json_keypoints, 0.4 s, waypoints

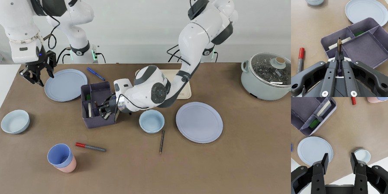R 529 -385 292, 1 -6 -100, 84 -53 4, 48. L 559 -204 129, -26 -69 -67, -95 32 3, 6. Camera 1041 -33 886, -58 3 -81, 3 100 2
{"right": {"points": [528.4, -378.1, 411.4, 500.3, -366.8, 290.4, 558.1, -403.4, 292.9]}, "left": {"points": [590.6, -120.7, 209.2, 547.0, -199.9, 129.1, 572.0, -208.3, 128.2]}}

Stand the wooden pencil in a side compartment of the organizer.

{"right": {"points": [528.2, -378.1, 411.4, 499.9, -366.6, 290.3, 558.1, -403.6, 292.9]}, "left": {"points": [591.5, -116.7, 196.9, 552.6, -197.5, 116.5, 571.6, -204.0, 116.4]}}
